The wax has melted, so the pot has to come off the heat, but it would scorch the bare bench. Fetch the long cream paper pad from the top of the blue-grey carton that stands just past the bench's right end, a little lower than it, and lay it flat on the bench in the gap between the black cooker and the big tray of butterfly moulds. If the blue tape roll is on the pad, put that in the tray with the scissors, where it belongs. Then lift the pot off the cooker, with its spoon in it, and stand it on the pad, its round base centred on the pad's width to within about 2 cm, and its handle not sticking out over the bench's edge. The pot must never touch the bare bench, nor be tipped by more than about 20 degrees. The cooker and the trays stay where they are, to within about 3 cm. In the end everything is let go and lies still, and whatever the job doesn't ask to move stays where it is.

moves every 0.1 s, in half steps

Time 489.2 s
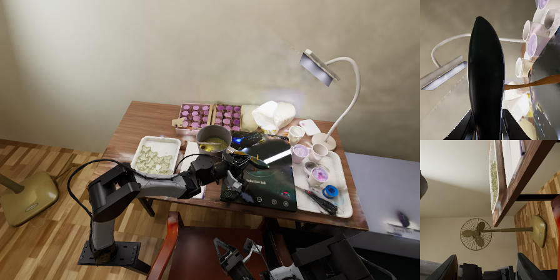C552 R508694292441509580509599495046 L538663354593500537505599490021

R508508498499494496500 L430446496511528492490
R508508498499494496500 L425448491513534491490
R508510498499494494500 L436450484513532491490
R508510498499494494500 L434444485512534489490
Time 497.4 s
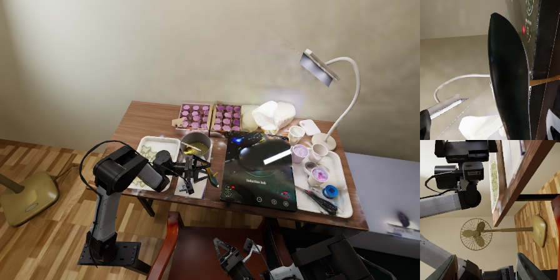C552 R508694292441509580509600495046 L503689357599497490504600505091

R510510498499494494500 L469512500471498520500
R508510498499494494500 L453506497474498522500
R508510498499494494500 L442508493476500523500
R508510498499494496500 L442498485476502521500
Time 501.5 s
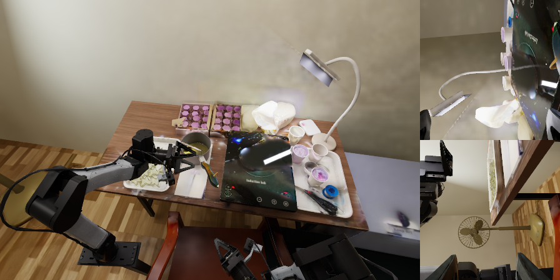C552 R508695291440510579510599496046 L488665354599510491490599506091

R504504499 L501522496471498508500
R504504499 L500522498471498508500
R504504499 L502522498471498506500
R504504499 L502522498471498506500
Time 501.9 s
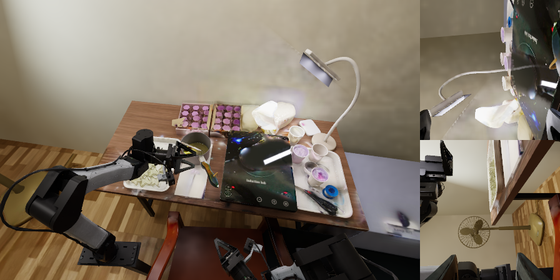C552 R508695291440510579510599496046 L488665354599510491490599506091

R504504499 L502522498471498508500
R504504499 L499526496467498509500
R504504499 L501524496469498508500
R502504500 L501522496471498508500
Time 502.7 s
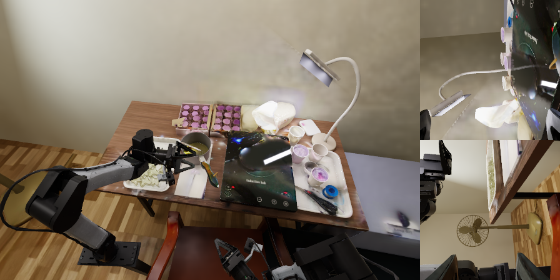C552 R509695291439510578512599496046 L488665354599510491490599505091

done
